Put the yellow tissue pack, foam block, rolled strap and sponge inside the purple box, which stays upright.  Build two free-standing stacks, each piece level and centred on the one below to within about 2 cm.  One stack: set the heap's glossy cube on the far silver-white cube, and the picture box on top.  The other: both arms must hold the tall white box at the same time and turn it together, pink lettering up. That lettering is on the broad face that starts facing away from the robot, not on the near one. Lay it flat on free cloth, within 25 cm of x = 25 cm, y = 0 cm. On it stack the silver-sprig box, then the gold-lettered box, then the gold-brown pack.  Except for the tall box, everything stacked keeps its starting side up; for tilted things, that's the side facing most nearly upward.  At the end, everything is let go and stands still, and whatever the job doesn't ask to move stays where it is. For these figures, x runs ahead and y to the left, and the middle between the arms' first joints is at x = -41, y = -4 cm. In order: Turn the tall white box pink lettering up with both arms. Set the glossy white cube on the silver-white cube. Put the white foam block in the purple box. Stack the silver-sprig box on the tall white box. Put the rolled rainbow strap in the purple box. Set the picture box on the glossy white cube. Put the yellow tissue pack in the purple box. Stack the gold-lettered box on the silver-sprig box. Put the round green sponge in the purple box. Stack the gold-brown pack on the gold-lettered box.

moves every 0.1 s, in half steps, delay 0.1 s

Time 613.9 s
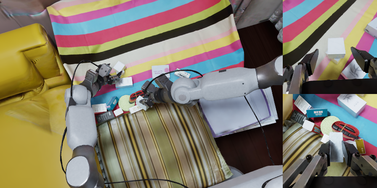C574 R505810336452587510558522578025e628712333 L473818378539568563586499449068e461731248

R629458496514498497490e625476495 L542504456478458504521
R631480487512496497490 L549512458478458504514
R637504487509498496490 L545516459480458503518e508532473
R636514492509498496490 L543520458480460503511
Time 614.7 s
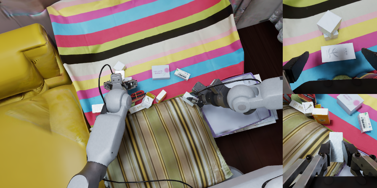C574 R559807338457587526558505581024e675704322 L481823363498585552600498507100e460739236

R628546490503500497490 L505502488497494503500
R622546493503500497490 L503502495
R591538493
R568532493501502498490 Le487468516
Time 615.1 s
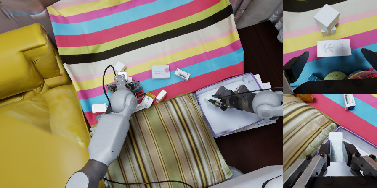C574 R584815337458586529558501581024e693703308 L482824361495586550599499512100e459736238

R533516500e521506476 Le487468516
R514508497e510508489 L493500498
L497502497
L499502496
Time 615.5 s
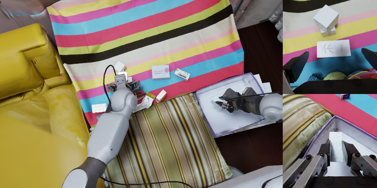C574 R590818337459586530559500581024e698703303 L483824362495586550599499512100e458733240

hold
hold
hold
R504520501 L501518504
R511538501 L501536510498502500500
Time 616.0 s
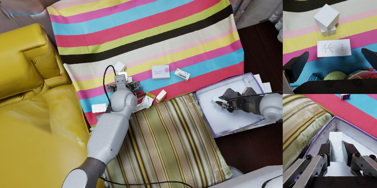C574 R590818337459586530559500581024e697704304 L482824362495586551599499512100e458733241

R520578499 L500550515
R527608499 L496554516e512498532
R524624496 L495544512e507492529
R515622496e462568520 L494530508
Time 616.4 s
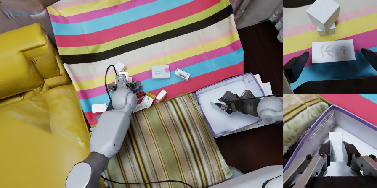C574 R593833338458586530559500581024e694709307 L483833365496587550599499511100e460734245

R507596496e470560510 L497514505500500500469
R506572499 L500508502500500500469
R501546504 L500504500500500500477e497484511
R500534502 L500504500500500500487e495480512
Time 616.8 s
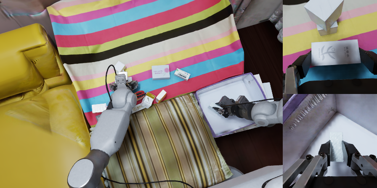C574 R594851337459586530559500581024e688719309 L482835366495587550599499511083e461734247

R500518502500500498524 L500504498500502502487
R498508499500500500524 L500504498500502500487
R498502499500500500519 L501486498
R498502500500500500506 L501468498
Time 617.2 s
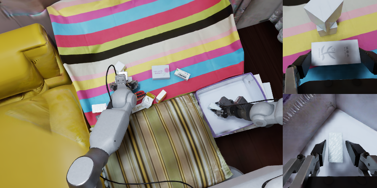C574 R594854337460586530559500581044e686721310 L482835365495586550599499511083e460731248

R498484500 L507428504e479458499
R498466500 L513398509e475446498
R497438503 L549386522502504501490
R493418504 L588396531
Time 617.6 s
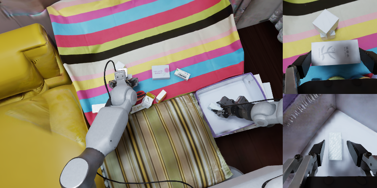C574 R595850337460587529559500581047e689718309 L483821365495587549599499512083e457724249

R477394508500484506500e546454470 L631436543502508500490
R462380512500468508500e545452466 L644472548502510500490e545504579
R440386532503458512500 L638514539500506498490e556512581
R417398538502450514500 L619530538500504500490
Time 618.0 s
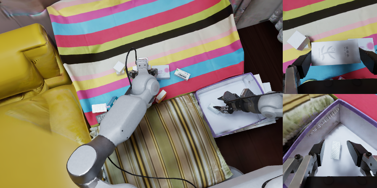C574 R590830337453586521545503589047e695710305 L508811373497587550600499508083e463724259

R410412550501448512500 L583536524
R405418557503450512500 L558532516
R414428553504458509500 L518518508
R424436549504466507500 L505508503e503482514
